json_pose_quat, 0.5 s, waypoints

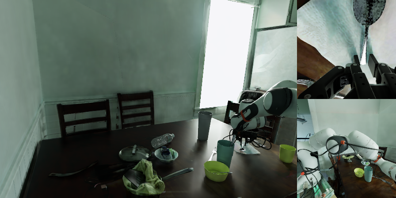R 744 390 17, 33 3 -94, -11 99 -1, 22. Camera -563 163 573, 75 62 -22, 64 -77 2
{"arm": {"position": [0.744, 0.390, 0.017], "rotation": [0.168, -0.056, 0.984, 0.006], "gripper": 0.022}}

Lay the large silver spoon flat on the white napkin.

{"arm": {"position": [0.746, 0.392, 0.016], "rotation": [0.171, -0.056, 0.984, 0.008], "gripper": 0.040}}
